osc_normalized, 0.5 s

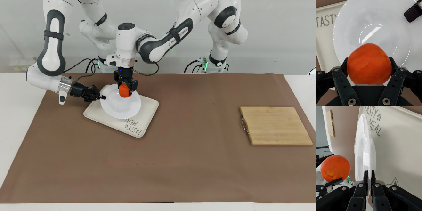R 462 -330 118, -7 82 -56, 3 -56 -83, 7. L 434 -211 144, 20 -13 -97, -57 -82 -1, 70. Camera 1059 -44 887, -58 1 -81, 0 100 1

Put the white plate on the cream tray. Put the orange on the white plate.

[0.003, -0.052, -0.264, 0.000, 0.000, 0.000, 1.00, 0.094, -0.133, -0.316, 0.000, 0.000, 0.000, 0.31]
